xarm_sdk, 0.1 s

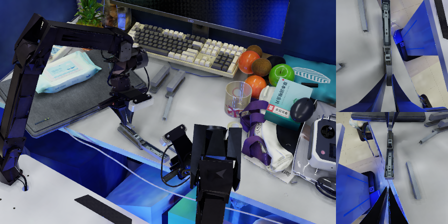R 250 -68 42, 19 74 -65, 96 -27 -2, 0. L 307 124 55, -27 -34 -90, -94 30 17, 12. Camera -461 -510 1024, 61 39 -69, 54 -84 0
right.set_servo_cartesian([250.2, -67.9, 42.2, -178.6, -49.5, 73.3])
right.set_gripper_position(0)
left.set_servo_cartesian([307.1, 123.8, 54.7, 169.2, -23.4, -103.6])
left.set_gripper_position(112)

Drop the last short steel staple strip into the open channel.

right.set_servo_cartesian([250.0, -68.1, 41.9, -178.6, -49.4, 73.4])
left.set_servo_cartesian([306.0, 123.9, 49.8, 168.7, -23.5, -103.4])
left.set_gripper_position(56)
